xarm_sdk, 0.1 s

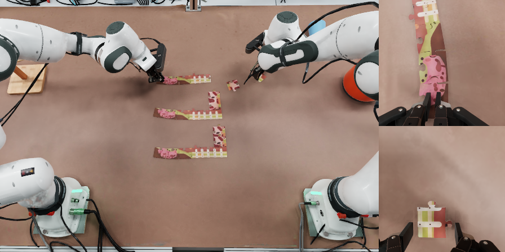R 562 -314 19, -1 -1 -100, 68 -73 0, 66. L 540 158 16, -3 -37 -93, -100 9 0, 12. Camera -87 6 1038, 35 2 -94, 1 -100 -2
right.set_servo_cartesian([562.4, -313.7, 19.3, -180.0, 0.5, 42.9])
right.set_gripper_position(630)
left.set_servo_cartesian([540.0, 158.5, 15.8, 180.0, -21.8, -95.0])
left.set_gripper_position(114)

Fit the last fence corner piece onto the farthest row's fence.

right.set_servo_cartesian([564.2, -312.7, 10.5, -179.8, 0.5, 43.0])
right.set_gripper_position(625)
left.set_servo_cartesian([538.0, 159.6, 11.9, 180.0, -21.4, -95.1])
left.set_gripper_position(117)
